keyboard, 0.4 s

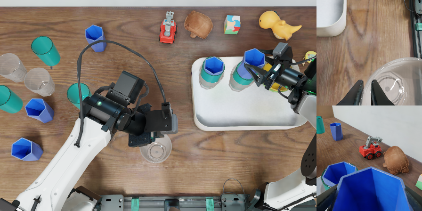R 298 724 395, -76 19 63, 64 0 77, 60. L 10 708 158, 61 79 -7, 1 -9 -100, 10. Camera 906, 1 95 32, 100 -1 0

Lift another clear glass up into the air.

R> f34 x11 L> d4 r9 w23 i2 q1 j1 x10
